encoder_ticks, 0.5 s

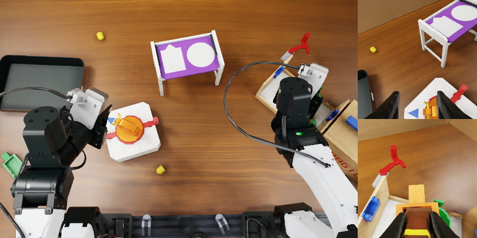R joints 7 71 36 2 38 13, 351 -309 182, 73 -52 -44, -53 -84 13, 25. L joints 1 44 42 -31 18 21, 271 198 248, 79 -32 -52, -44 -89 -14, 36. Camera 29 22 903, 30 0 -95, -1 -100 0
2124,2851,2453,2068,2479,2192,25,2064,2550,2531,1690,2254,2288,36

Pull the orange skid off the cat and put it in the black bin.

2098,2686,2368,2118,2395,1865,7,1990,2529,2392,1923,2354,2415,36
